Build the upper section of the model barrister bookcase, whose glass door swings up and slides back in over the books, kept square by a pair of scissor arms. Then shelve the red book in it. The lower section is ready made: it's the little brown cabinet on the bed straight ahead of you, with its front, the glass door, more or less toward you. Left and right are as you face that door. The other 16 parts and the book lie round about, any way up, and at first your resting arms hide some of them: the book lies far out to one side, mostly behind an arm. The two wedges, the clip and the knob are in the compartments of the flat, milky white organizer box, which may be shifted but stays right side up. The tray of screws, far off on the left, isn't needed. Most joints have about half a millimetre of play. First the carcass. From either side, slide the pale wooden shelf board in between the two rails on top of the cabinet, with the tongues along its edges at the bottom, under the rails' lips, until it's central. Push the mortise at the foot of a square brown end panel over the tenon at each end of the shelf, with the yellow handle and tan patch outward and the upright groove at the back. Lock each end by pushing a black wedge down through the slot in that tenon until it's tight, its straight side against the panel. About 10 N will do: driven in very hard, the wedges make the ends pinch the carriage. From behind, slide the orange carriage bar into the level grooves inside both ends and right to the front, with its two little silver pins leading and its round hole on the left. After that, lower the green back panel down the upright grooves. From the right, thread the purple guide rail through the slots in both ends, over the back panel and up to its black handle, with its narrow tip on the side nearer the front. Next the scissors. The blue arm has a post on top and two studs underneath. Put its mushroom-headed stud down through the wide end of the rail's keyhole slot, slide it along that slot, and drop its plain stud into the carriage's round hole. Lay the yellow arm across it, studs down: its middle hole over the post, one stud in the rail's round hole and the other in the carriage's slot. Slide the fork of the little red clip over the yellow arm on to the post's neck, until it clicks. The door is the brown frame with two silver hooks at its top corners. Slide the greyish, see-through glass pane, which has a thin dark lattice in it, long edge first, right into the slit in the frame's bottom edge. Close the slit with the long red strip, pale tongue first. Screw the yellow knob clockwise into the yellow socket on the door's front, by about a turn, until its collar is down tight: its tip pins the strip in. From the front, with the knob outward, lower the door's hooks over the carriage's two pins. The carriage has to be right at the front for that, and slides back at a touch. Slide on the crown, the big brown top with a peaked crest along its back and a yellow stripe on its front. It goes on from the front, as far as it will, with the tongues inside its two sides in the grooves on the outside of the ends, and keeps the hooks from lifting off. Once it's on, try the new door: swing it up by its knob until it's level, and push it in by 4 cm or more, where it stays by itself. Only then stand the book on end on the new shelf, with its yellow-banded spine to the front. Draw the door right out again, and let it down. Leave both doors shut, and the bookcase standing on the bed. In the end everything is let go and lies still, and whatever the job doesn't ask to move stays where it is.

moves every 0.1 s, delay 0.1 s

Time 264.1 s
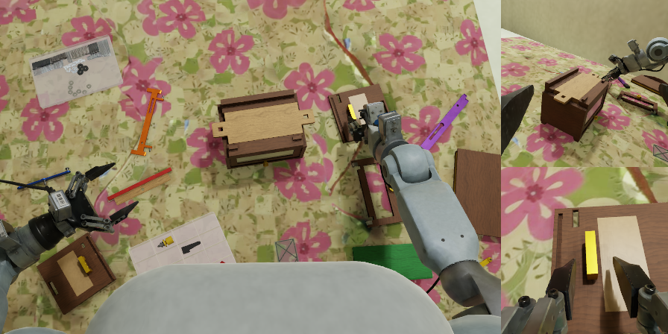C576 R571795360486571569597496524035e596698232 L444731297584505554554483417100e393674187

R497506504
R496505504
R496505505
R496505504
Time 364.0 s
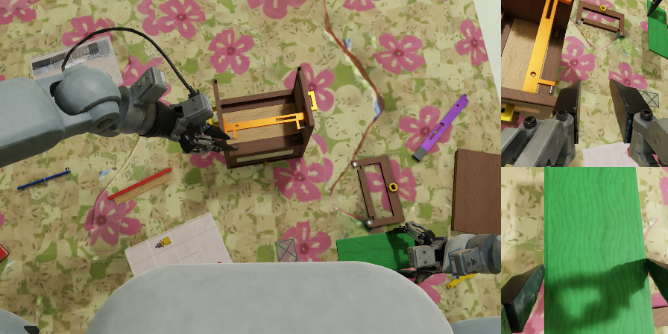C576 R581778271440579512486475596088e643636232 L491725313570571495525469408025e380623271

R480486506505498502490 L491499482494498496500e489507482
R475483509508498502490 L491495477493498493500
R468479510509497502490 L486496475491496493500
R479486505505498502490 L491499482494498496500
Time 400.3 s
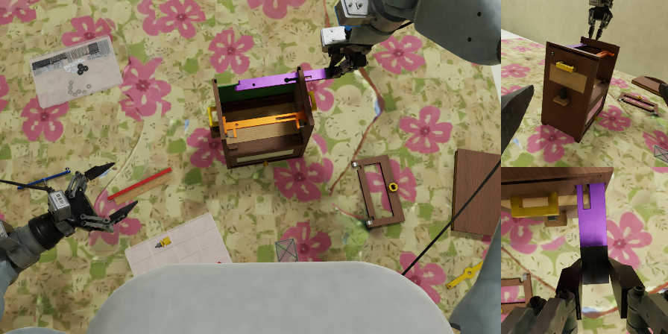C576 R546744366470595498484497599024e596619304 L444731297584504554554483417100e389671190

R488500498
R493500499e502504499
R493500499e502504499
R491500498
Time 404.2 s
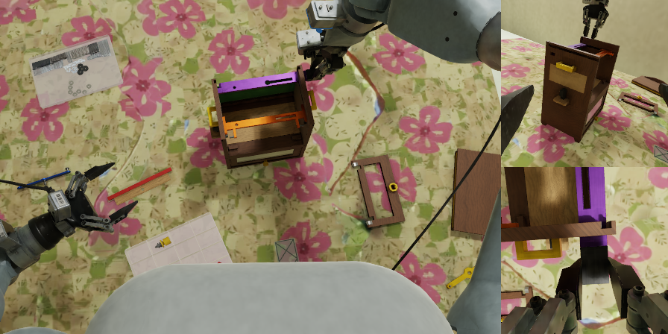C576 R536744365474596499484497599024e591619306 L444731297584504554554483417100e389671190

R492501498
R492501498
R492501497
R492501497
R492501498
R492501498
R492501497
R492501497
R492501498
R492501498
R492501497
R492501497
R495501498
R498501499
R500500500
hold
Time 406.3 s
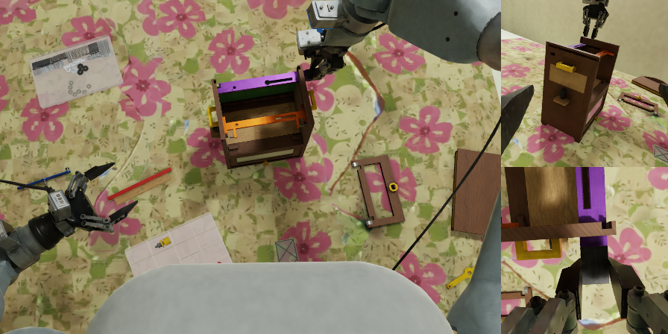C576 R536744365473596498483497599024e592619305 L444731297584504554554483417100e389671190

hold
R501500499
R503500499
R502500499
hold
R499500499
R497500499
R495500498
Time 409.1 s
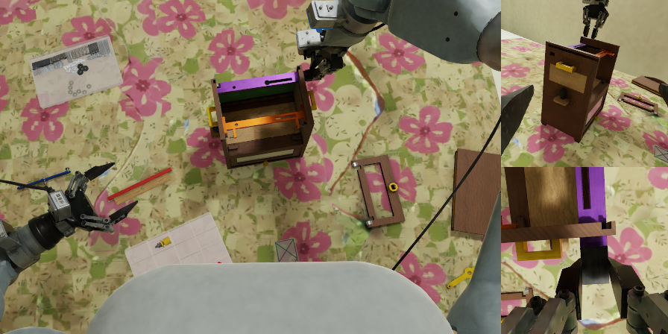C576 R536744365473596498484497599024e592619305 L444731297584504554554483417100e389671190

hold
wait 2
R502500500
R504500500
R505500500
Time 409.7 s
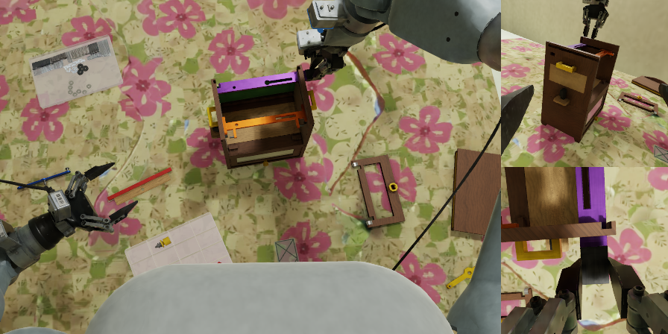C576 R536744365472596498483497599024e592619305 L444731297584504554554483417100e389671190

R505500500500499499490
R504500500
R504500500
R504500500
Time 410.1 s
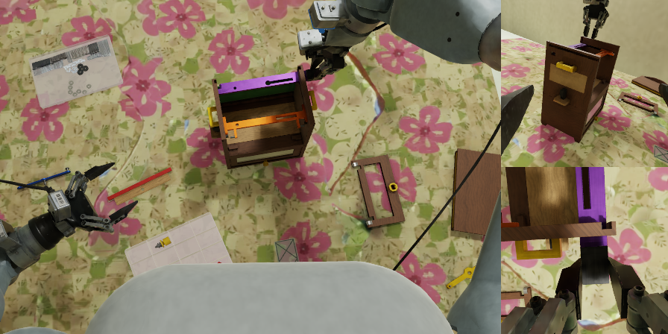C576 R537744365472596498482497598024e592619305 L444731297584504554554483417100e389671190

R504500500
R503500500
hold
hold
hold
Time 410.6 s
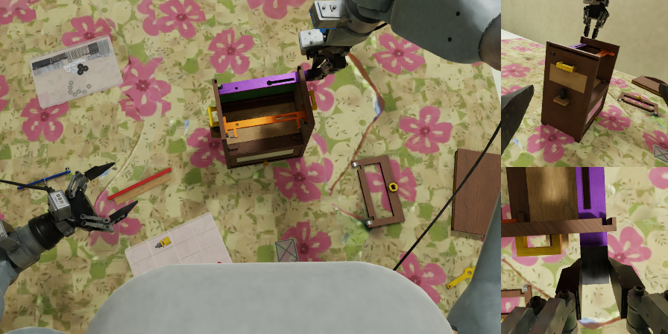C576 R537744365473596498482497598024e592619305 L444731297584504554554483417100e389671190

hold
R499500499
R497500499
R495500499
R494500499
R493500499
R492500498
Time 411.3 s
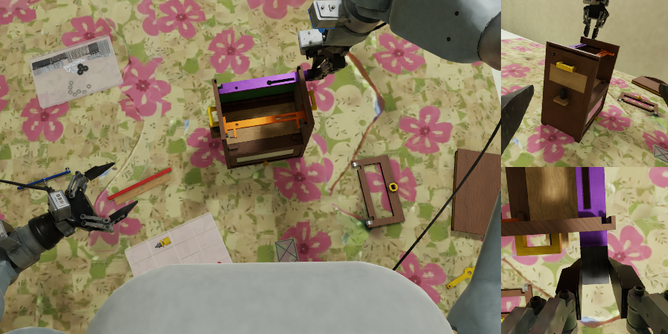C576 R537744365474596498483497598024e592619305 L444731297584504554554483417100e389671190

R492500498
R493500498
R493500499
R494500499
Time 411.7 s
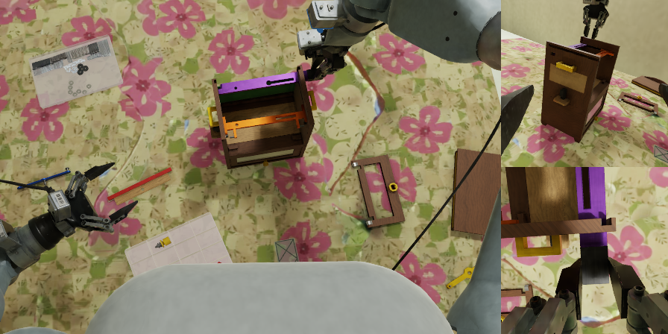C576 R537744365474597498483497598024e591619306 L444731297584504554554483417100e389671190

R494500499
R494500499
R494500499
R494500499
R496500499
R497500499
R498500500
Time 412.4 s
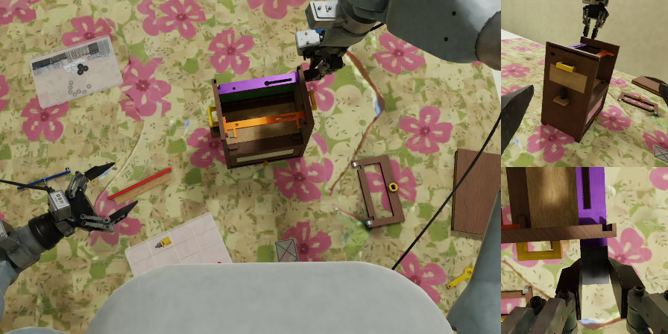C576 R536744364474596498482497598024e591619306 L444731297584504554554483417100e389671190

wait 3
R497500499
R495500499
R494500499
R494500499
R497500499
hold
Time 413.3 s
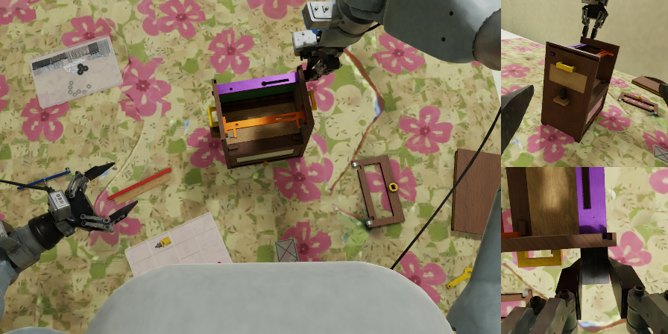C576 R534744364473596498482497598024e591619306 L444731297584504554554483417100e389671190

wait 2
R499500500500500500514
R499500500500500500510
R500500500500500500508
hold
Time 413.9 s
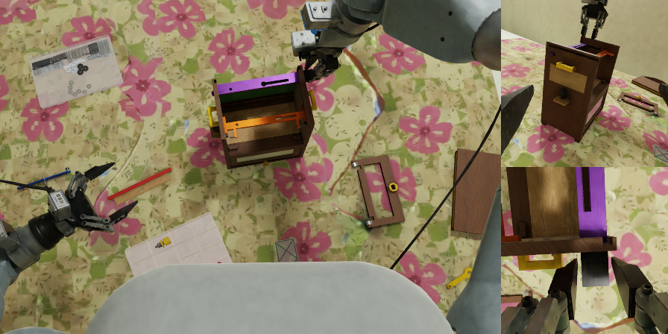C576 R533744364473596498482497598032e591619306 L444731297584504554554483417100e388671190

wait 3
R504489500 L492506502499500504500
R506478501 L484511504498499508500
R507474499501503503500 L474516507497499512460
R505478495502506506500 L470519507496500514460
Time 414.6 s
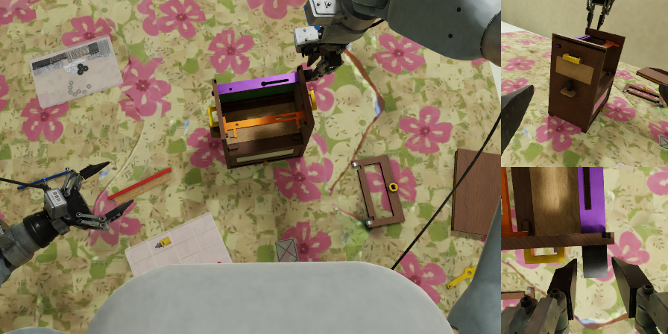C576 R535739364472596498483497598033e593616305 L440734298583512554555486418096e387669190

R504486495502505504500 L476513506497499511460e496495501
R500489489502506506487 L476514505497499510460e498497501
R498488483503508510487 L473518506497500512460
R503492482502507508490 L474515508497500511472
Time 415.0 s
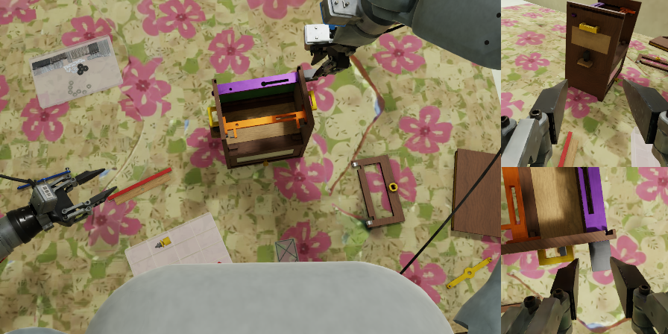C576 R536733361463593505493492599026e604614299 L430741300580528553557491418040e384665192

R499493480502507509500e532507474 L474514509497500511488
R496493479502509511500e535511469 L472519507496501513500
R499497479501508509500 L475515507497501511500
R497498478500506510500 L476515507497501511500
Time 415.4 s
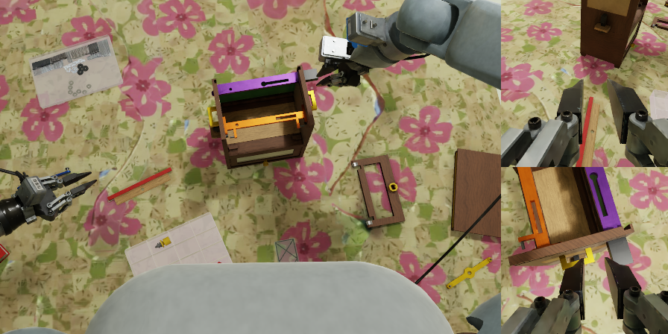C576 R537731354452587512507490599020e618616288 L419748302574544550557496418020e380661196

R497497477501508512500 L473520507496502513500
R500500480500507509500 L476516507497501511500
R497500477499506509500 L476516508497501511500
R496498478500507512500 L473521506495502513500
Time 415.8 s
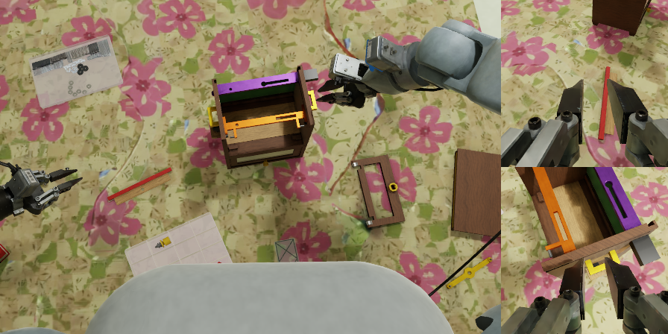C576 R537730346442579518518491598020e627619278 L409755304567559545555501417020e377659201

R500502479499506510500 L476516508496502511500
R499503479499506510500 L477516508496502510500
R498501478499507512500e514513472 L474521507495503512500
R500503479498506510500e512512476 L477516507496503510500
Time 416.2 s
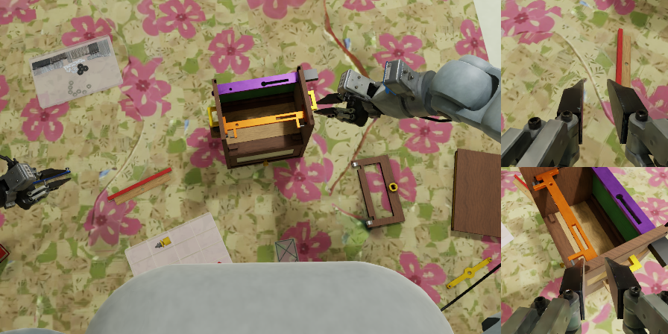C576 R536730338432569524528495596020e633622269 L398763306558572538552504415020e375659207

R498502480498506510500 L477516508496503510500
R497501479499506512500 L473522507494503512500
R499504479498505510500 L478517508496503509500
R500506478497505510500 L481518508496503509500
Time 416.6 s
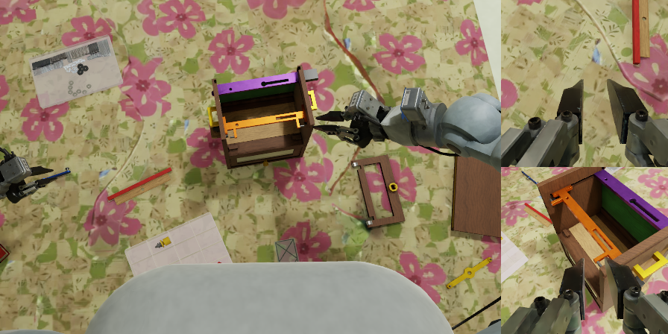C576 R536730330424558528537503593020e637627260 L388770308547583530547505412020e375661214

R498504478497505513500 L477524507494504511500
R500507479497504510500 L482519507495503509500
R501508479497504510500 L482519508495503509500
R499505478497504513500 L479525507493504511500
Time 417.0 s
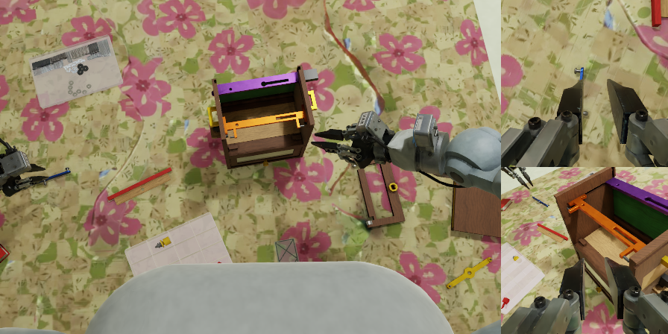C576 R534731322417545532541512590020e638629256 L379778310536591521541505409020e377665222

R501509478496503510500 L484521508494503508500
R500509478496502510500e500514494 L488524508494503508500
R497506477496502513500e498518495 L488531506493505510500
R499508480496502510500 L495527505494504508500
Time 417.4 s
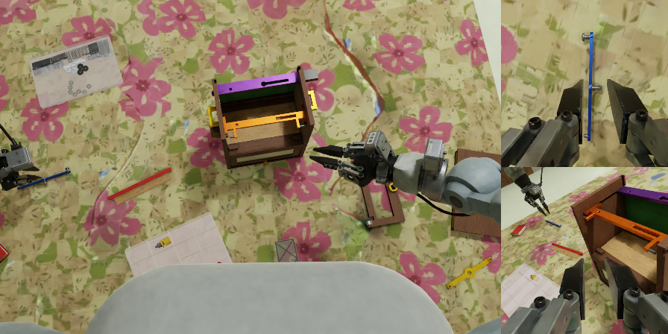C576 R534732314412532534542524587020e638634255 L371787312523597510534501406020e381670233

R498509478496501511500 L498512503497501503500
R495507475495501516500 L498502501
R495513469494501517500
R495515469494500516500e490539491
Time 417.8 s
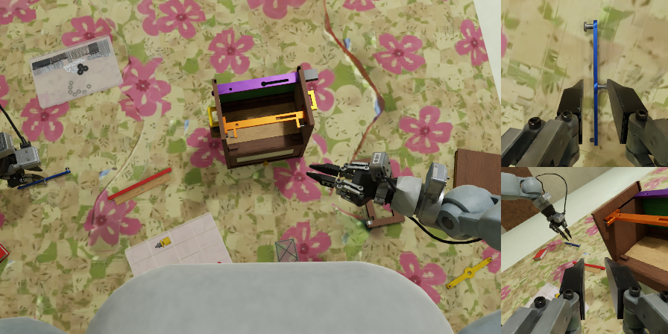C576 R532733305408515535538538584020e636643255 L370792314519598505532499405020e384673239

R493514470494499516500e488543485
R492512476494500517500
R495510484497499510500
R494510487497498507500
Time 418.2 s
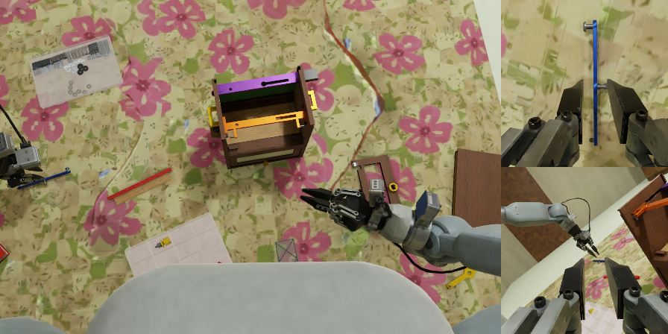C576 R529737295406496534527553580020e631658252 L370792313519598505532499405020e384673239

R492507490497498510500e488529483
R489507486497498510500e486533479
R497506494498500506500
R496504498498499504500
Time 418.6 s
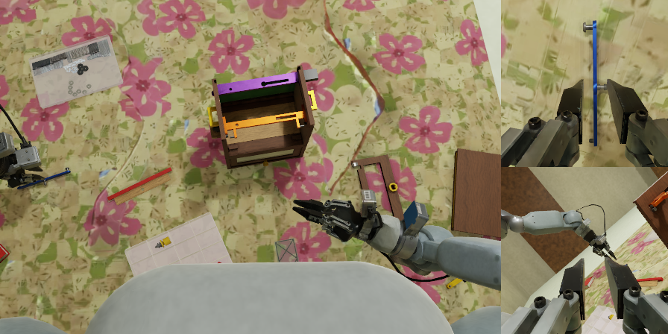C576 R525739290407485532518560578020e626669248 L370792313519598505532499405020e384673239

R493501500499499505500
R492501498499498505500e490518487
R493502498499498504500e491517484
R496501502499500505500
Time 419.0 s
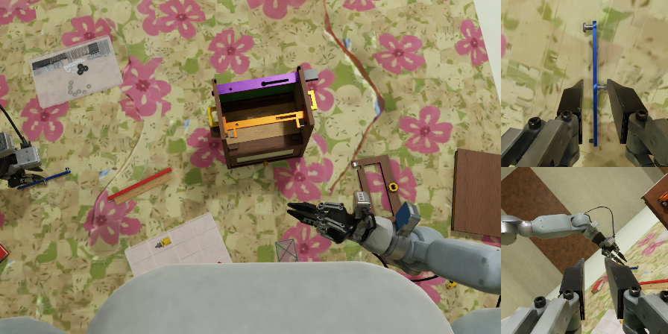C576 R522740289407480531512563577020e623674245 L370792313519598505532499405020e384673239

R495500500499499505500
R494501499499499504500
R497501500e494509490
Re497506490
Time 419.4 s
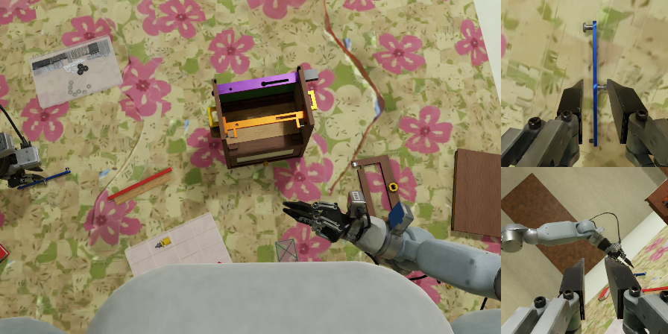C576 R520740289408475530507565576020e619679243 L370792313519598505532499405020e384673239

R502501502
hold
hold
hold
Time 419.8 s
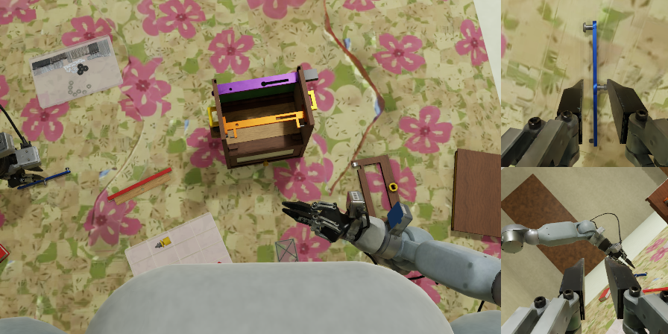C576 R520740290408474530507565576020e619680241 L370792313519598505532499405020e385673239

L501508500
L503515501
L503515500
L500512501499499501500
L499510501
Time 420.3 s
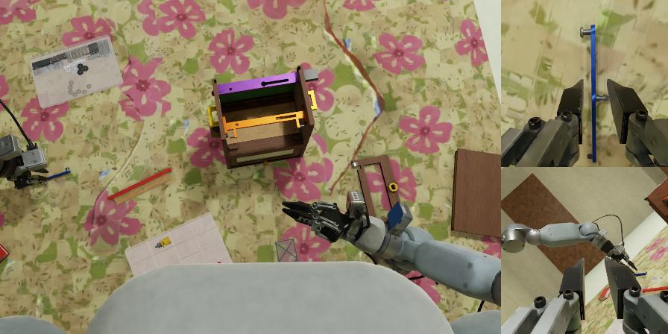C576 R520740290408475530507565576020e619680241 L372797313519598505532498405020e387675242

L501509502
L499507500
L499506501
L500506501
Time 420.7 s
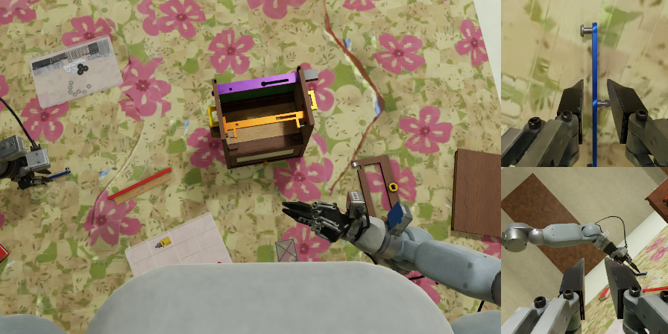C576 R520740290408474530507565576020e619680241 L372800314519598504533498406020e389677244

L501507501
L499506500
L499503500
hold
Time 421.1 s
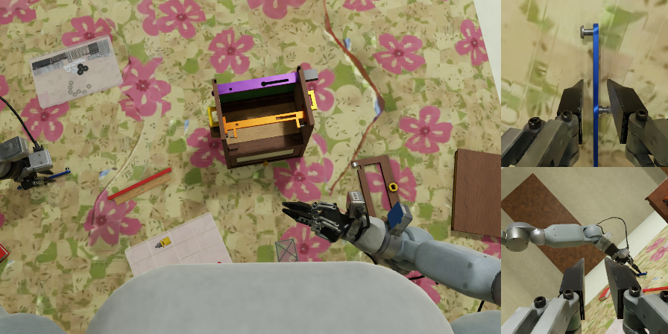C576 R520740290408474530507565576020e619680241 L373802314519598504533498406020e391677246

hold
hold
L499501500500500500480
L499501500500500500480
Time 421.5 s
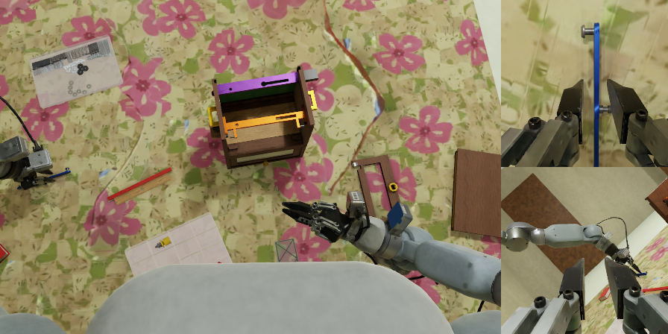C576 R520740290408474530507565576020e619680241 L373802314519598504533498406016e391677246

L500501500500500500489
hold
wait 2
R489497503 L500489500
R477493507 L500478500
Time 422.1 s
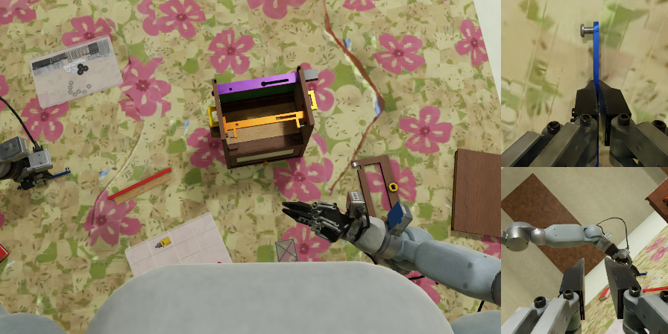C576 R520740290408475530507565576020e619680241 L373802314519598504533498406004e390677246

R481492506 L505469499500501498497
R493495503e498504492 L513466498499501495497
Re499504488 L512477499499501496497
R501500504 L515481498498501496497
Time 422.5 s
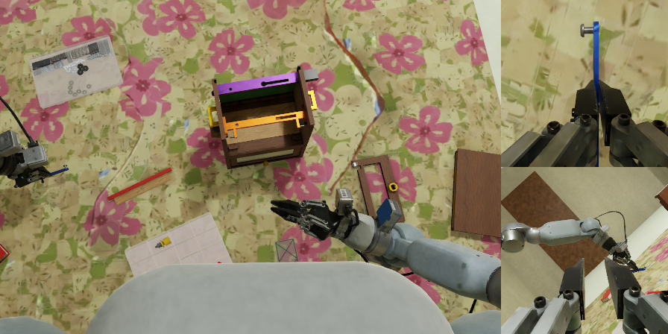C576 R514738290408474529506564576020e618681241 L376791313522597503533495406004e385673240

R500501503 L525479494497500494497
L527475495497500494497
L516483496498501496497
Re499503492 L518485496499501496497
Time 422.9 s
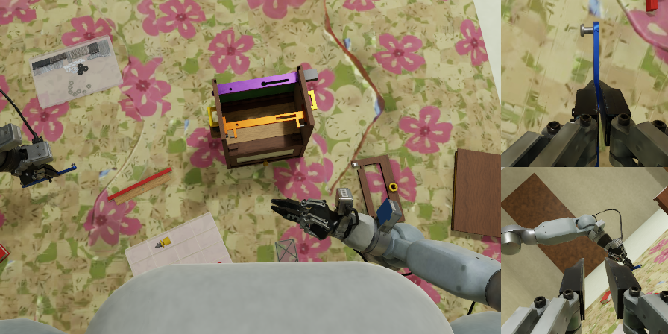C576 R514738291408474530506564576020e617682239 L384784312529596499532489406004e383671236

Re498503491 L525482493497501495497
R501500502 L530479493497501494497
L519486497499501496497
L518487494498501496497
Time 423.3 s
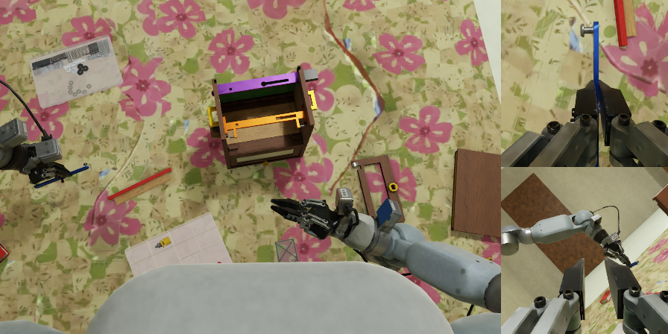C576 R514738291408474530507564576020e617682237 L394777310536593496530484406004e381670234

L526484492497500495497
L531481493497501494497e492489499
Re498503492 L519487495498501496497e492488502
Re498503491 L517488495498501497497
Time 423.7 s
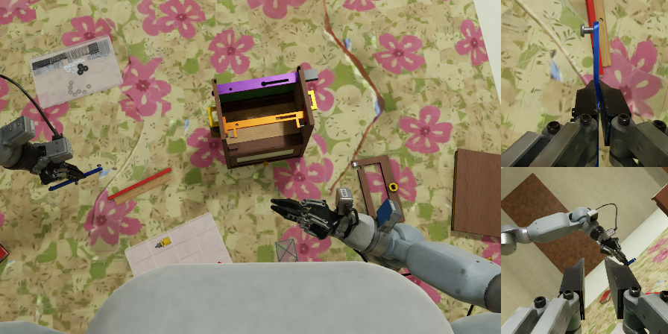C576 R514739291408475530507565576020e617682237 L404772308543590492529478407004e380668233

R500499502 L526485494497501495497
L533482492496502494497
L520489495498501496497
L522489495498501496497e496492502
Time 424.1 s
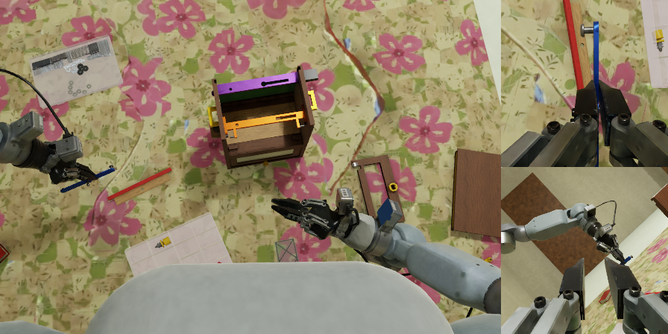C576 R514738291408475530507564576020e617683235 L414767306548587488526473407004e379667233

L528486492496501495497e495491503
L532483492496502495497
Re498503494 L520489495498501496497
Re498503493 L521489495498501496497
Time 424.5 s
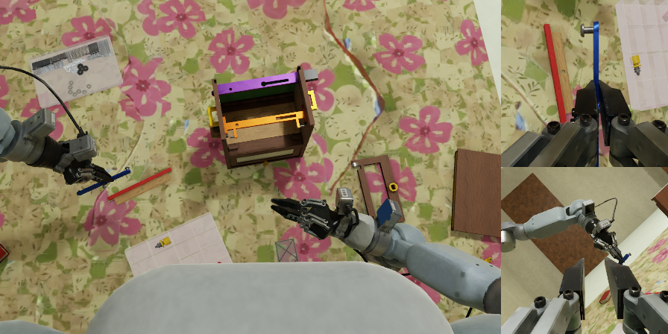C576 R514738291408475530507565576020e617683234 L424762304554583484524468408004e378665234

L528486492497501495497e498495503
L536484491496502493497e498495505
L519490494498501497497
L520490495498501497497
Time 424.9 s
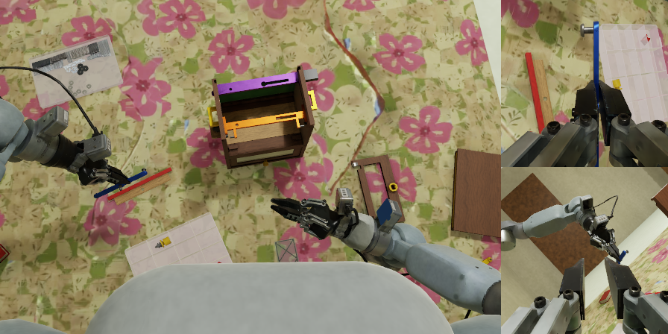C576 R514738291408474530507565576020e616684233 L435757302559578481520462410004e378665235

L528487492496501495497
L535485490495502494497
L522489495498501496497e498495507
L522489495498501496497e497493507
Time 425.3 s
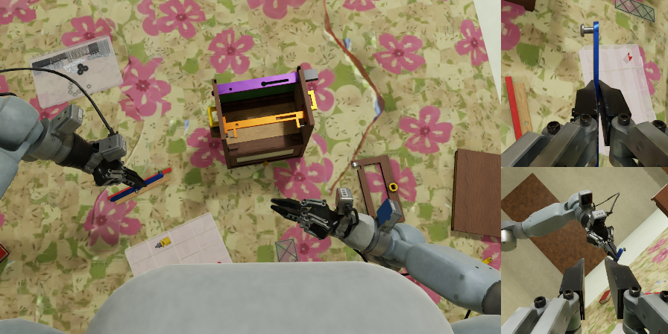C576 R514738291408474530507565576020e616684233 L446753299564573477517457411004e379666237

L525488492496502496497
Re498502495 L535485491496502494497
Re498502494 L523490495498501496497
L522491494498501496497
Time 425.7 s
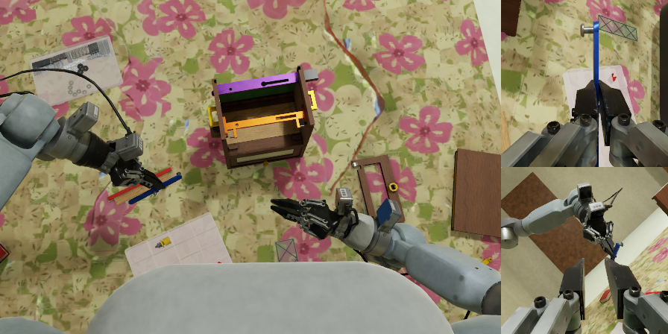C576 R514739291408475530507565576020e616684232 L456749297568568473513452413004e379666239

L528489492496501495497e502498509
L536486490495502494497e503499512
L520492494498502497497
L522491494498502496497
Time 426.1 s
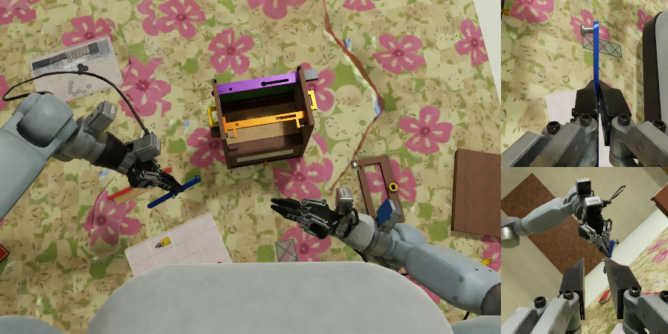C576 R514738291408475530507565576020e616684231 L466745295572562469509448415004e381667242

L529489492496501495497
L537487490495502494497
L522491494497501496497e502497511
L522492494498501496497e501496512
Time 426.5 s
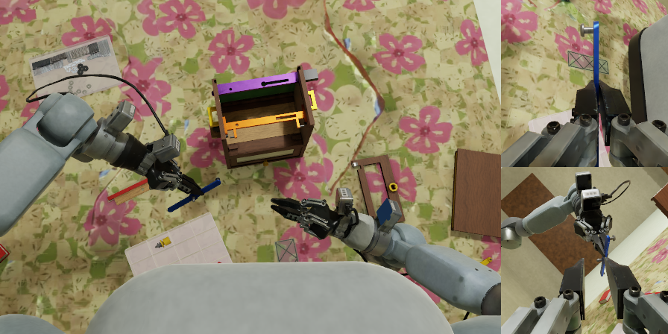C576 R514738291408475530507565576020e616684231 L478741293575556465504443418004e384670244

L525493492497502497497
L533490490496503495497
L523492494497502496497
L517495495497501497497
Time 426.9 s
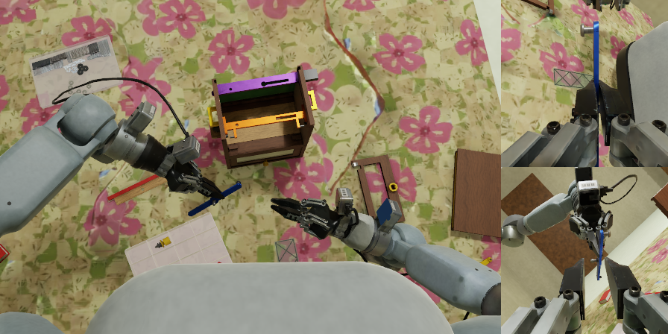C576 R514738291408475530507565576020e616684231 L488739290577550461499440420004e386671249

L516497495497500497497e503498510
L517497495498501497497e503497511
L511500496499501499497
Re498502495 L510498498499501498497
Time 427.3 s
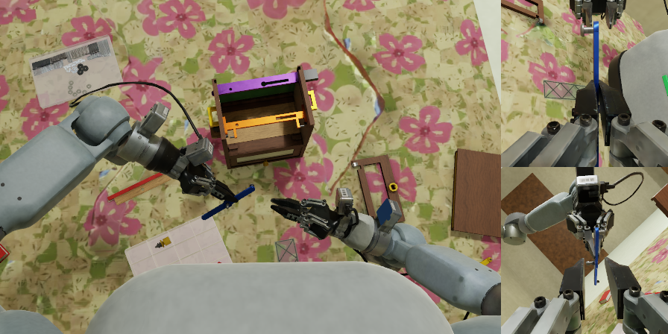C576 R514738291408475530507565576020e616684231 L494738289579546459496438422004e388671252

Re498502495 L509498497
L507498497498500499497
L506498498e500494508
L507499498499500498497e500493510
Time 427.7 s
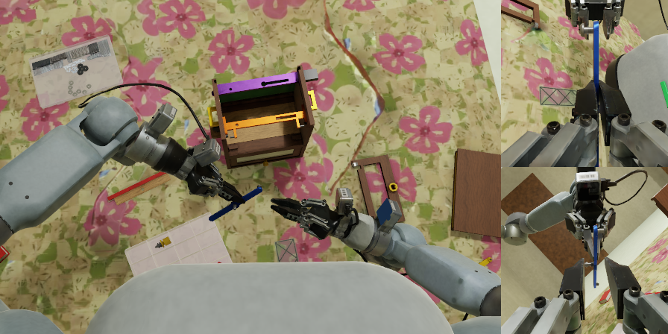C576 R514738291408475530507565576020e615685230 L498737288579544458494436423004e389673253

L504500498
L502500499
L502498500
L501498500
